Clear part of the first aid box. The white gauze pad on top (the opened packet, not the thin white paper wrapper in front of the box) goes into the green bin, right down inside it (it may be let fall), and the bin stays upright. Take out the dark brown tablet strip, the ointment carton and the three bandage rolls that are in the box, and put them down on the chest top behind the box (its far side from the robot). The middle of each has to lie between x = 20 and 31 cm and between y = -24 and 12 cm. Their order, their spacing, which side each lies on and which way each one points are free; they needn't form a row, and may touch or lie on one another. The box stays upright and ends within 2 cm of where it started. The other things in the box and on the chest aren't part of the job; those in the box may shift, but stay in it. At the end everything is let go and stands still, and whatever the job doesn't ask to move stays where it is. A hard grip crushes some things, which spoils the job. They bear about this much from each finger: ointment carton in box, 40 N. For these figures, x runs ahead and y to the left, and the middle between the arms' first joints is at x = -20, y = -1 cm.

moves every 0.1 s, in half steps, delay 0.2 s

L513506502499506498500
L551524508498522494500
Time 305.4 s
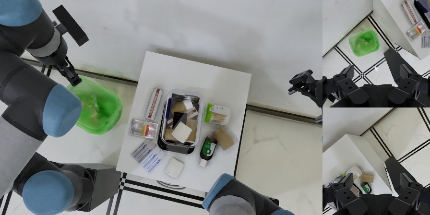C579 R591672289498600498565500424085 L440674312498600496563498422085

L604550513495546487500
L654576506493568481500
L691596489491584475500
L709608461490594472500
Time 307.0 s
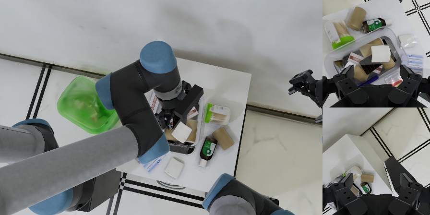C579 R591672289498600498565500424085 L515713287521593470439488422085

L497504497
hold
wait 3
L501510496500500500477
L503522490501498502477
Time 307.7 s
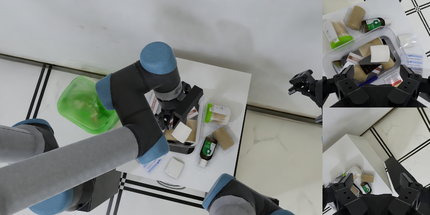C579 R591672289498600498565500424085 L515713287520593470439488422085

L504530486499498503479
L505530485499498503494
L504526488
L504526488
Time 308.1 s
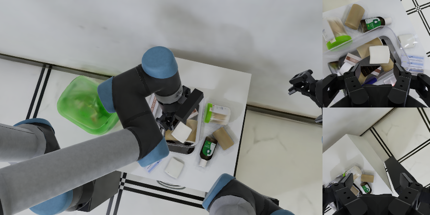C579 R591672289498600498565500424085 L515717285520593470440487421062

L502528487
L504530486
L504530486501498502500
L504526488
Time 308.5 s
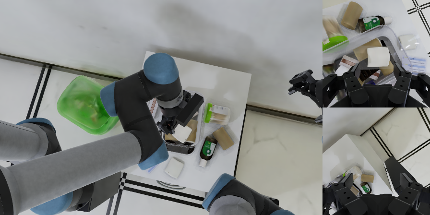C579 R591672289498600498565500424085 L516721283519593470440487421063

L505526490
L506528492
L506532492
L505532490
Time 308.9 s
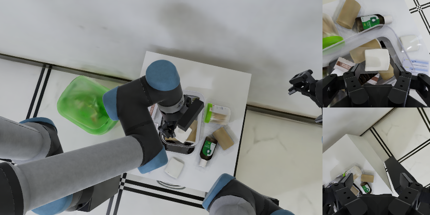C579 R591672289498600498565500424085 L517727280519593470441486421063

L507532489
L506524492
L502518495
L501508497
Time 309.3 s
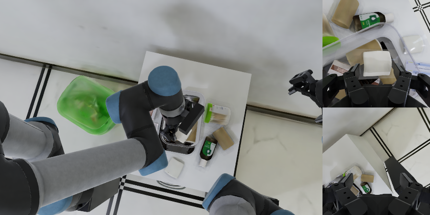C579 R591672289498600498565500424085 L518731279519593470441486421063

L500506500
L500502500500500500487
L501502502500500500487
L500502500500500500488
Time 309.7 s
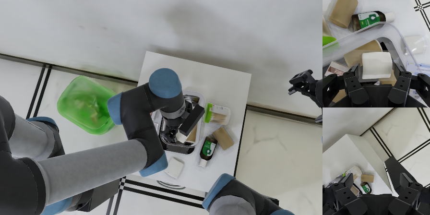C579 R591672289498600498565500424085 L518733278519593470441486421062

hold
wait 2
L501490502
L501480502
L499460515
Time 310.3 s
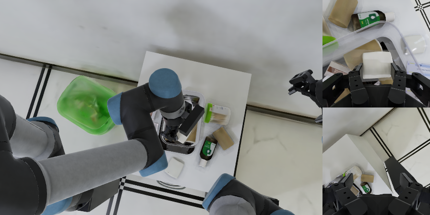C579 R591672289498600498565500424085 L518733278519593470441486421050

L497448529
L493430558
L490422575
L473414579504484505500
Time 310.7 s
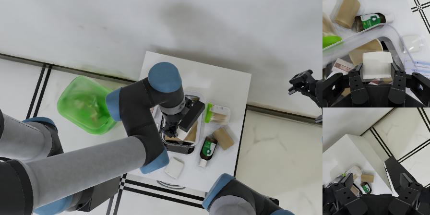C579 R591672289498600498565500424085 L517727281518593470441486421050

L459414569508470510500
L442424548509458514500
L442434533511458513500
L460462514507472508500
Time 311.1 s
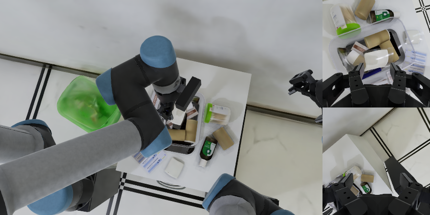C579 R591672289498600498565500424085 L510711295517595475454486412050

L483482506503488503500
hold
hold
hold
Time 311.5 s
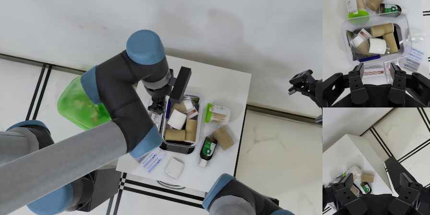C579 R591672289498600498565500424085 L505707297516597480465487407050

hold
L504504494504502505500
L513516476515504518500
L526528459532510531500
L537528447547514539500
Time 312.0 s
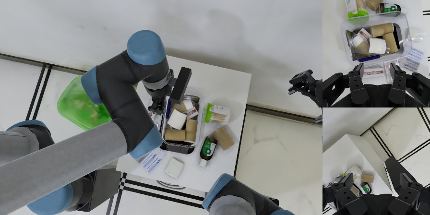C579 R591672289498600498565500424085 L506708296512598482465488407050

L543518447556518533500
L543506453555516523500
L534498469540512511500
L516498486518506504500
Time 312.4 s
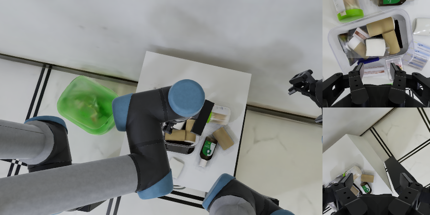C579 R591672289498600498565500424085 L513712287491599514457509410050

L503500497
hold
hold
hold
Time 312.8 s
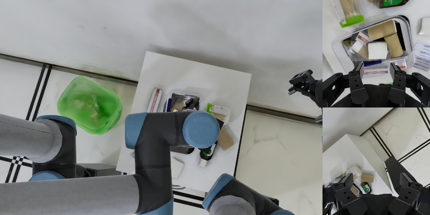C579 R591672289498600498565500424085 L515711285490597522454515412050

L498512501500500500514
L498524505500500500514
L496532508499500498512
L494534508
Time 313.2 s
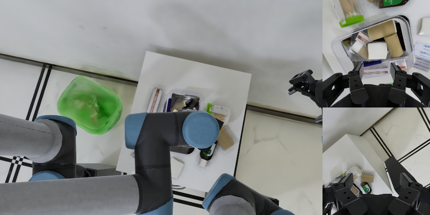C579 R591672289498600498565500424085 L515713285490597522454515412063

L494532508
L494534508
L496532508
L494534508
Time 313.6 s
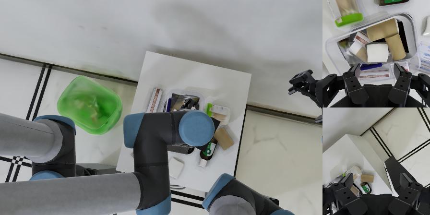C579 R591672289498600498565500424085 L515718286491597522454516412063

L494534508498500501500
L495534510
L496534508
L496534508
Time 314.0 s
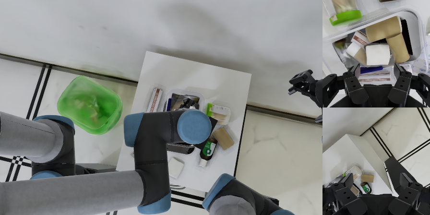C579 R591672289498600498565500424085 L514724288491597521454515412063

L494534506
L494534508
L494534508
L496526508
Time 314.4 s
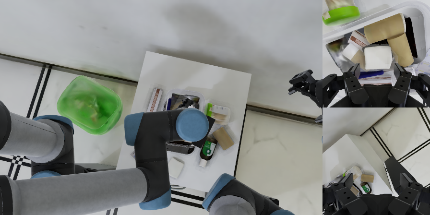C579 R591672289498600498565500424085 L513730289491597521454515412063

L498520505
L499510503
L498508501
L496504501500500500485
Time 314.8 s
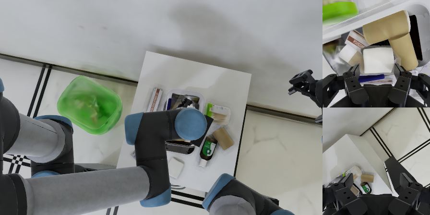C579 R591672289498600498565500424085 L513733290491597521454515412063

L498504501500500500485
L498502501500500500487
hold
hold
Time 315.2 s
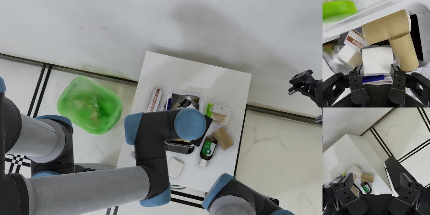C579 R591672289498600498565500424085 L513734290491597521454515412049

hold
L500490500
L500480500
L504460511
L509446520
L517426543
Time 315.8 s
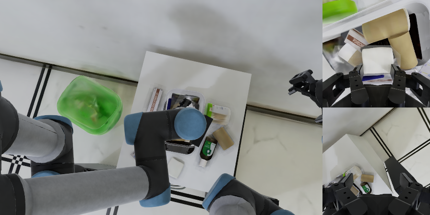C579 R591672289498600498565500424085 L513732290491597521454515412049

L524416557
L505408562496484495500
L481406555493468492500
L453420535492456490500
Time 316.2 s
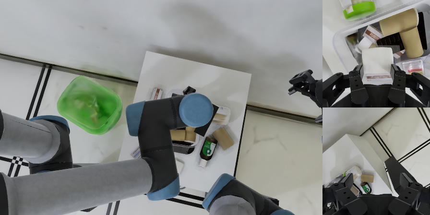C579 R591672289498600498565500424085 L515718299491597520456514412049

L447434523492456490500
L465464508495472493500
L487480505499488496500
L502494499
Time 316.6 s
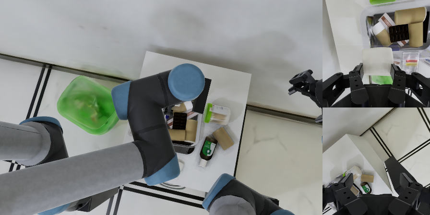C579 R591672289498600498565500424085 L506706304491599513481511403049

L502494499
L502496499
hold
hold
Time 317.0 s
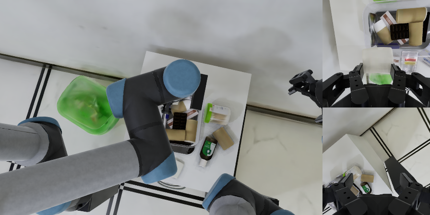C579 R591672289498600498565500424085 L506706304492599514481512403049

L496502506499498498500
L474510524497494499500
L443524549496486499500
L406540571494480500500
L375554584493474498500
L346562586492472496500
L322568579492468496500
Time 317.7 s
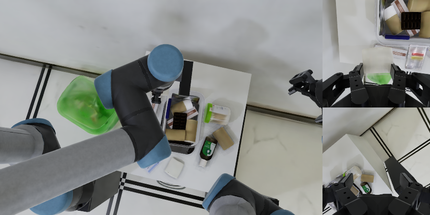C579 R591672289498600498565500424085 L496710313492599510490510401049

L305570566492466496500
L294570546492464494500
L293568526494466494500
L300564502495466493500
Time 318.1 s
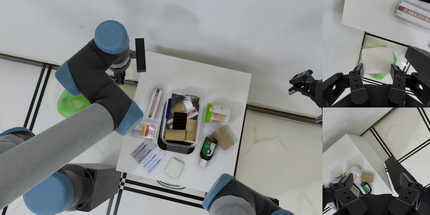C579 R591672289498600498565500424085 L459723328494600504513505401049

L317558485495468493500
L340550471495472493500
L367540466498478494500
L402532467499484496500
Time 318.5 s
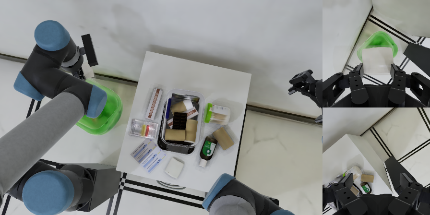C579 R591672289498600498565500424085 L425732328498600501533501406049

L439520477499488496500
L475512488
L492506494
L499506496
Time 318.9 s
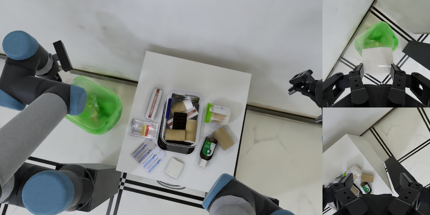C579 R591672289498600498565500424085 L412736324500600500541500409049

L498504494
L499504496
L499504496
L499504498
hold
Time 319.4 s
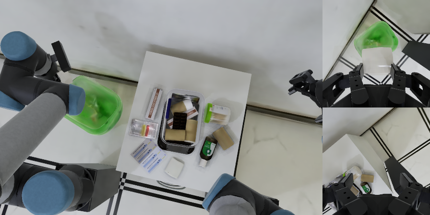C579 R591672289498600498565500424085 L412736324500600500541500409049

hold
hold
L500500500500500500536
L500500500500500500536
L500496500500500500535
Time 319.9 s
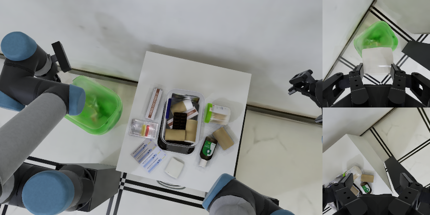C579 R591672289498600498565500424085 L412737323500600500541500409050

L500494500500500500523
L500478500500500500511
L501462502
L501446504
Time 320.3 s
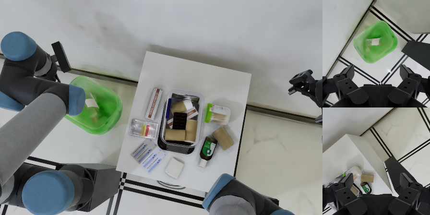C579 R591672289498600498565500424085 L412736323500600499541499409085

L501442504
L501460504
L501478504
L501494504
